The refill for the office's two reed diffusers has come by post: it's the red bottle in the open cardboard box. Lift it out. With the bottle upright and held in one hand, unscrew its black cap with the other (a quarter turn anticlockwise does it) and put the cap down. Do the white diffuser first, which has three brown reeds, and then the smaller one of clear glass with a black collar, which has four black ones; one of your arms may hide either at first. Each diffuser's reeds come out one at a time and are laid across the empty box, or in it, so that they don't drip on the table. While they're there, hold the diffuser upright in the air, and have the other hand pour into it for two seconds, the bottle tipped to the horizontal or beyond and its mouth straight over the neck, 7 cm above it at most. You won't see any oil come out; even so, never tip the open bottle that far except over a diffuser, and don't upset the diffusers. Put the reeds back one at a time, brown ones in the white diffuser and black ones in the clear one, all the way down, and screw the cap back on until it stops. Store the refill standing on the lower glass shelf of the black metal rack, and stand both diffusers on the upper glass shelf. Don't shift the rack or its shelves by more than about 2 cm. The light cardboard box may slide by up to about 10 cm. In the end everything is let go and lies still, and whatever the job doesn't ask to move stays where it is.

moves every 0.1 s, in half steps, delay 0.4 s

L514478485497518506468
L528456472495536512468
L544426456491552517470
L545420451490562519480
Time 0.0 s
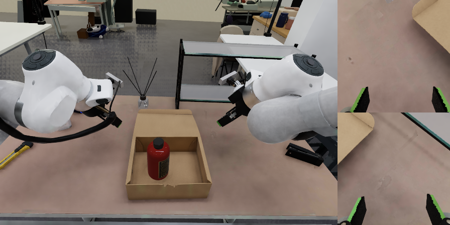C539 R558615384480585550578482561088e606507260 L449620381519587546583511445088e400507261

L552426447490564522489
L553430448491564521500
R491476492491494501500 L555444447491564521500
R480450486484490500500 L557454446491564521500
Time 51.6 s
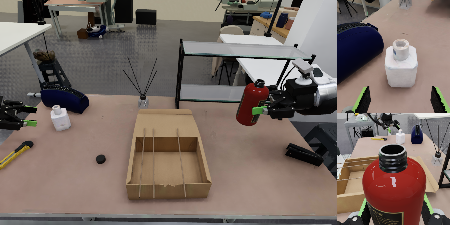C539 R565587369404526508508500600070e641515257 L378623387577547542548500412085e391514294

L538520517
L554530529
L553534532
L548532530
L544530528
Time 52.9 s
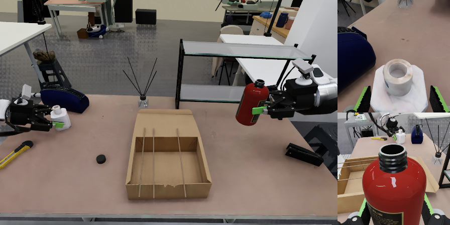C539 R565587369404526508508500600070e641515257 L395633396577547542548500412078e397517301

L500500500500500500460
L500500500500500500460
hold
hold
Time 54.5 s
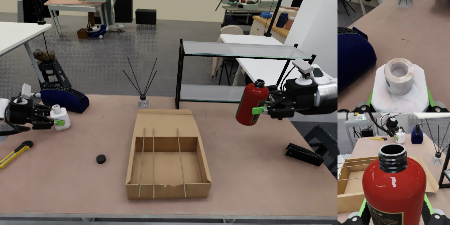C539 R565587369404526508508500600070e641515257 L395630396577548542547500412059e396516298

R370446499474498499490 L590408487499520498490
R371448501475500496490 L604424488499524498490
R375448500474500499490 L618440485498526497490
R375448500474500499490 L620444484500526496490
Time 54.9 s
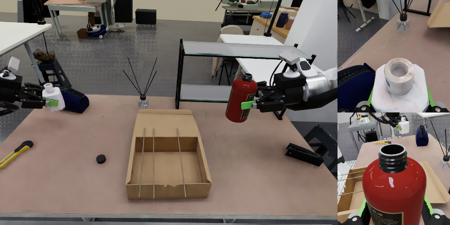C539 R551581367403526504507511599070e639514258 L399605396579547540545500411059e391510279

R375448500474498499490 L620446484501524497490
R373450500475498496490 L620444484499522498490
R371446501474498499490 L620444484498520501490
R374446501474500499490 L620444484499518503490
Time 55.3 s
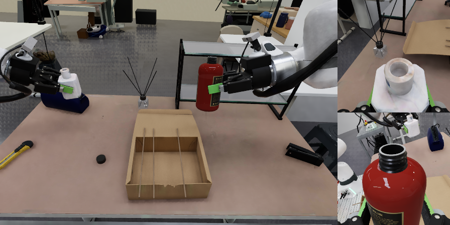C539 R525570366404527497505530595070e632511265 L421589392586545525528500404059e389509270

R379450503476500498490 L615446487501514502490
R383452501476498498490 L609450488501512502490
R403458503479498500490 L589460490498510501490
R420468505484500500490 L575464494498508501490
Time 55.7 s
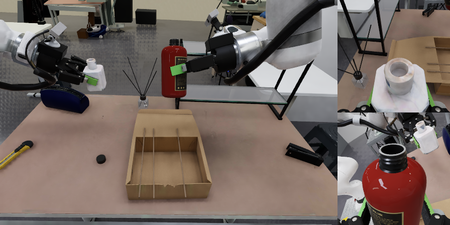C539 R498559364404527490504548588070e618508272 L447578389588546510512499401059e391508269

R447478505488500500490 L547476498
R462484501493500500490 L536482498500504500490
R484496505 L516492500
R496500505 L505496501
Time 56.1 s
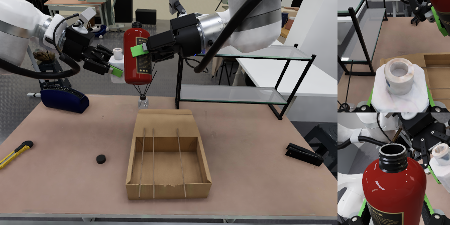C539 R475549364405526484504561579070e603508277 L468569386588547502503500400059e393508269

hold
hold
hold
hold
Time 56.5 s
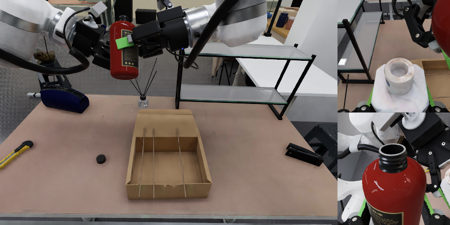C539 R469546364405525483504565576070e598508279 L474566385588548500500500400059e395508270

hold
hold
hold
R495496503480506498490
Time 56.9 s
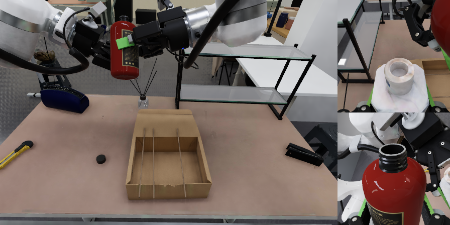C539 R469546364405525483504565576070e598509279 L473566385588548500500500400059e395508270

R491490505458510494490
R488486507447512492490
R488484507441514490490
R489482504440516488490
R488480500441514490490
R487478498441514490490
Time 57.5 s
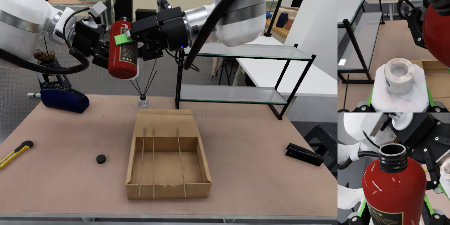C539 R468545364404524483509579561070e597509279 L474566385588547500500500400059e395508270

R488480500440514488490
R489478502442514487490
R489476504445514488490
R491482505457512490490
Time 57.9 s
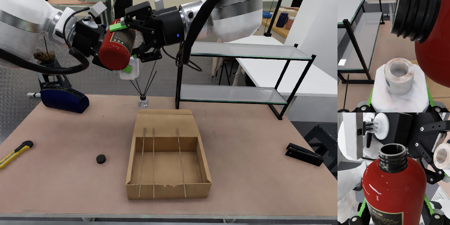C539 R466542365404524483520596519070e595509280 L474566385588547500500500400059e395508270

R493486504469508495490
R498494504485504497490
hold
hold
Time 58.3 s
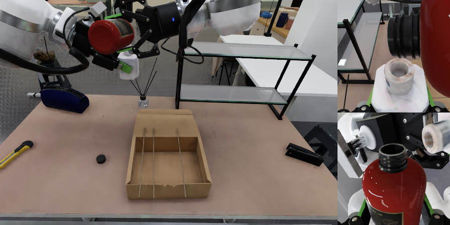C539 R463537365404524483528593477070e594509280 L474566385588547500500500400059e395508270

hold
hold
hold
hold
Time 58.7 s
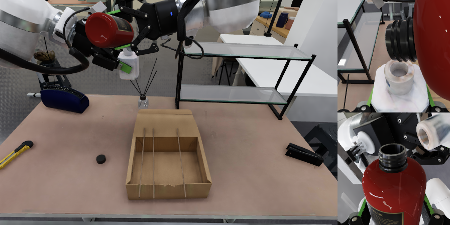C539 R463536366404524484528590467070e593509280 L474566385588547500500500400059e395508270

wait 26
R504508495523494503490
R508518493543488507490
R512524493557486511490
R516524495561484513490
R515520498561484513490
R512520500563484512490
R511518498563484512490
R513516495563486512490
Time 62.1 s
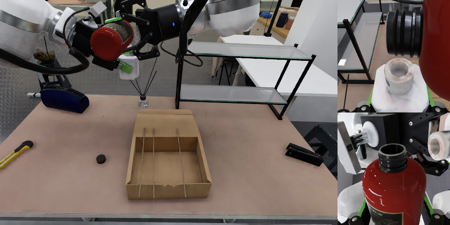C539 R464540365405525483525597501070e594509280 L474566385588547500500500400059e395508270

R521518492563486512490
R529520490563486512490
R563532494549492509490
R596542498535498505490
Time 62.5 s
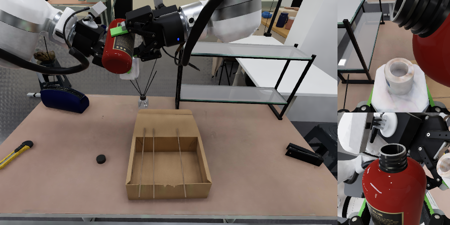C539 R466544365405525483514587547070e595509280 L474566385588547500500500400059e395508270

R622550499529500502490 L526490513497486502490
R624548498526502501490 L551480524492472502490
R620550500524502502490 L594464538490452506490
R621552497524502502490 L611460544487440505490
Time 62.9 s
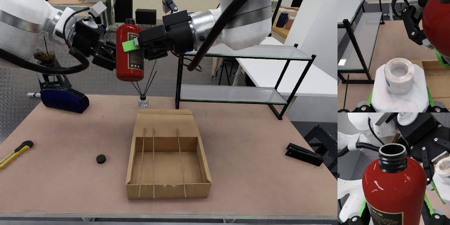C539 R475550365404525485504562578070e601508277 L474566385588547500500500400059e395508270

R624552498524502502490 L621458553490438506490
R622550499526502501490 L622464555491444505490
R621550497526502501490 L616472565496454505490
R621550497526502501490 L620472564502460503490
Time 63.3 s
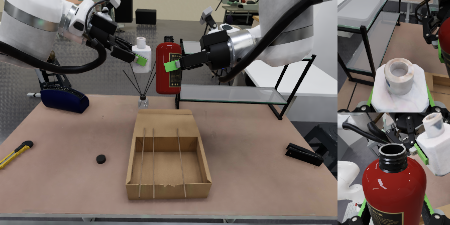C539 R501560366404526492505546589070e616508271 L486561392585550518525493403059e397508269

R621550497525500504490 L621478562508470502490
R619548498525500504490 L620480564514476504490
R613546499524500502490 L620486567514482501490
R605542497523502500490 L618486573514484501490
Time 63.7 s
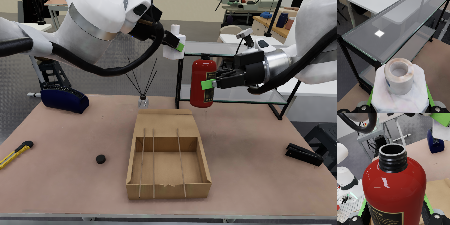C539 R526571368404527499507528596070e627509264 L512554403572553545559489420059e409509275

R586534497519500501490 L604494576510490501490
R572530497515500503490 L592498579507492500490
R545520497510500501490 L562504571
R531516498507500500490 L548506555
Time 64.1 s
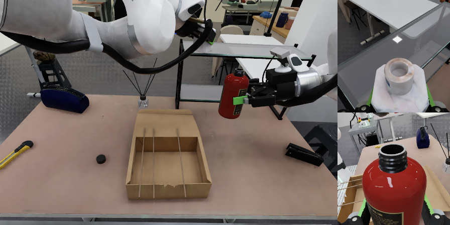C539 R551581369403525505508511599070e633511259 L537552415563550560571496429059e425517290

R510506497 L525514527
R502502496 L508518514
R496498498 L500518500
R496498498 L500510500
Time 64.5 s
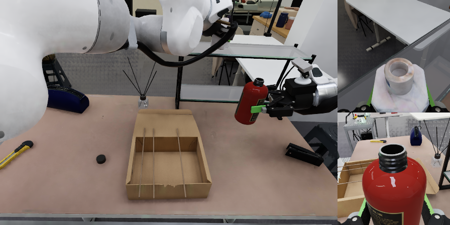C539 R565586369403524509509502600070e636512258 L554553429560548565574499432059e441530301

L498508501
R496500498 L497508499
L497508499
L497508499
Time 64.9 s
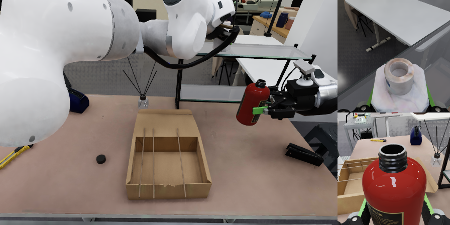C539 R566587369403524509509501600070e636512258 L556556432560547565574499433059e444534305

L497508499
L497508499
L498508501
L498508501
